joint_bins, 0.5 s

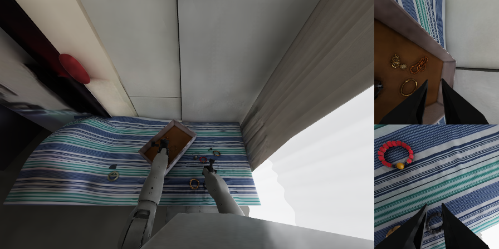R joints 10 0 16 75 -42 -38 -49, 383 -135 57, 20 -20 -96, -35 -93 12, 29. L joints 1 5 -5 -69 81 -7 -18, 624 260 169, 80 16 -58, 60 -24 76, 29. Torso joints -194. Base. Camera 159 58 1052, 59 0 -81, 0 -100 0

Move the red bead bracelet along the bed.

104 130 124 104 124 129 140 85 128 128 128 128 128 128 128 87 128 128 128 128
